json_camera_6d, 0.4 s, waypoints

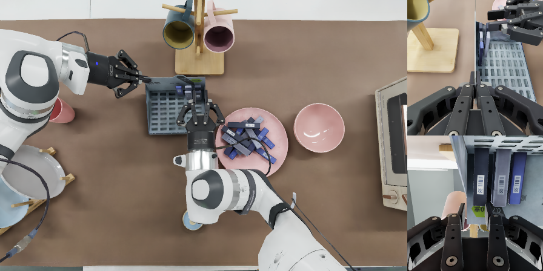R -10 -116 764, -2 -97 24, -100 2 2, 32. L -161 -156 746, 77 6 63, 2 99 -12, 3. Camera 854, 0 -12 -99
{"right": {"position": [-0.010, -0.116, 0.764], "rotation": [0.020, 0.242, 0.970, -1.000, 0.021, 0.016], "gripper": 0.032}, "left": {"position": [-0.161, -0.156, 0.746], "rotation": [0.635, -0.105, -0.766, 0.020, 0.993, -0.120], "gripper": 0.003}}

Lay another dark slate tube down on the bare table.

{"right": {"position": [-0.017, -0.112, 0.757], "rotation": [0.017, 0.243, 0.970, -1.000, 0.019, 0.013], "gripper": 0.031}, "left": {"position": [-0.164, -0.155, 0.751], "rotation": [0.643, -0.105, -0.758, 0.013, 0.992, -0.127], "gripper": 0.000}}
